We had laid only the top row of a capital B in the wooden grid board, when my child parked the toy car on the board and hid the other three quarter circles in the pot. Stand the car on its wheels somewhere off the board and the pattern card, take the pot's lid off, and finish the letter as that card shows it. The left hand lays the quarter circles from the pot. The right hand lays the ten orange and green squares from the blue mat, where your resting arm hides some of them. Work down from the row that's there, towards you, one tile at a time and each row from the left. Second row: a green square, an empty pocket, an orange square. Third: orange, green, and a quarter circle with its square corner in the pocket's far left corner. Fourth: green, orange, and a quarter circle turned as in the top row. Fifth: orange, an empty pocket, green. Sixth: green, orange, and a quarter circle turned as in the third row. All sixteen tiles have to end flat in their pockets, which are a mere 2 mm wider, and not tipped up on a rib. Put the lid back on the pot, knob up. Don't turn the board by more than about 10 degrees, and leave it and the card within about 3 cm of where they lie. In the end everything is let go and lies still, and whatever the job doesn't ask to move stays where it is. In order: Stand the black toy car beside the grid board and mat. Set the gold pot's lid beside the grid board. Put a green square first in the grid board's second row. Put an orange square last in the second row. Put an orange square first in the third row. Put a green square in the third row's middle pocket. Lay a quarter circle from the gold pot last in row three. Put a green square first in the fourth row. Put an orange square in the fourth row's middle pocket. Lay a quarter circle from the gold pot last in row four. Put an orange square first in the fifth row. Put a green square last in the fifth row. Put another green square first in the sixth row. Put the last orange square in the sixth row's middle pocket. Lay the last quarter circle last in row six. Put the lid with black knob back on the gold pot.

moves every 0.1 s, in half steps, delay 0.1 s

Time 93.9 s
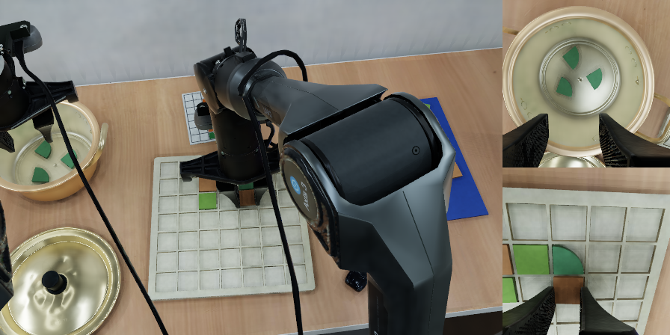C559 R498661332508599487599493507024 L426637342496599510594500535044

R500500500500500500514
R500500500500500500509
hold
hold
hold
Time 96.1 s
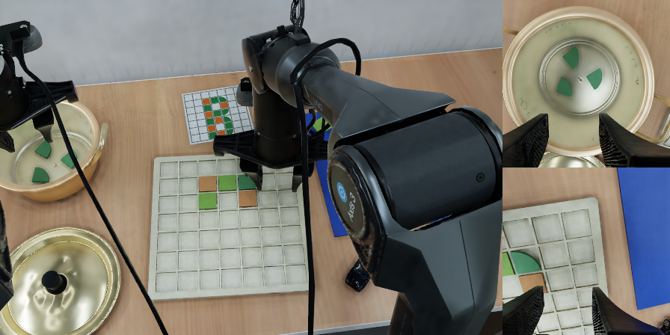C559 R510653335504600492599495486044 L426637342496599510594500535044

R586498504506530499500
R578498503504526498500
R582498504504528498500
R586498504504530498500
R578498503504528498500
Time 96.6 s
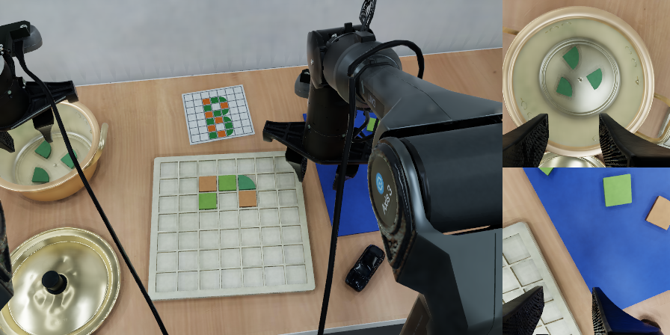C559 R526653337502600494594496466044 L426637342496599510594500535044

R580500508504528500500
R577504509504528500500
R573504511504526500500
R557514513504526500500
R542520515504526500500
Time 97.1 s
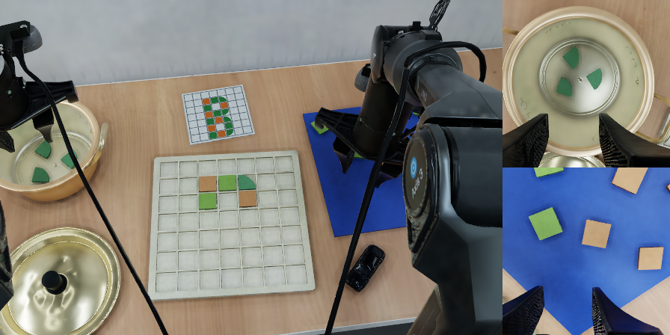C559 R541654339501600497585497447044 L426637342496599510594500535044

R532520518504524502500
R526518515504522502500
R519510510504514500500
R515508508502508500500
R515508508
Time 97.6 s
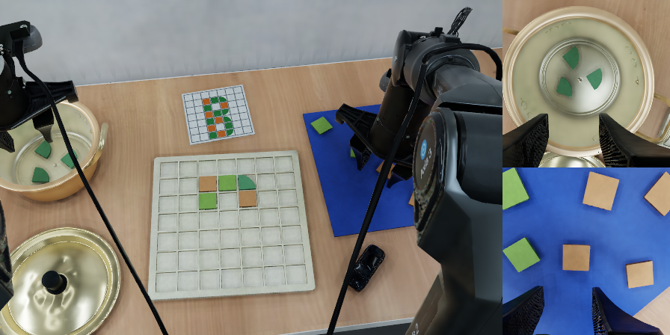C559 R546657341500600498577499436044 L426637342496599510594500535044

R515510508
R515510508
R515508508
R515508508
R511506507
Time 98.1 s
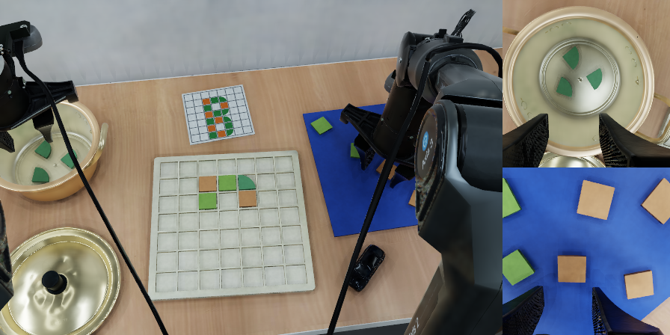C559 R548660343500600498576499435044 L426637342496599510594500535044

R507502505
R506500503
R506500501
R506500501
R506500501
R504500500
R504500500
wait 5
